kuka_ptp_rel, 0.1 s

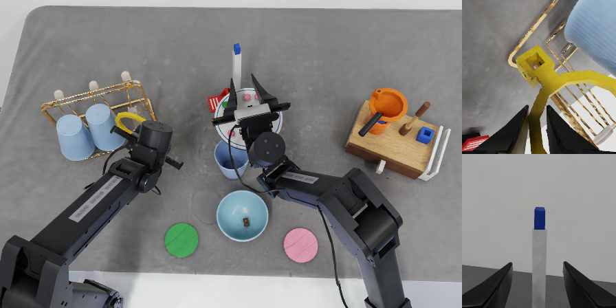R joints 41 122 65 71 26 -5, 480 6 202, 95 25 17, 25 -97 -1, 43. L joints -21 88 52 -15 -26 -160, 389 229 106, 68 21 -71, 31 79 53, 14. Camera -2 2 976, 37 3 -93, 2 -100 -2

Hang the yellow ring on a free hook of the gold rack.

R: GRIP(43.7)
L: PTP_REL {A1 0.68, A2 1.23, A3 0.92, A4 0.54, A5 0.50, A6 0.59}
L: GRIP(0.0)
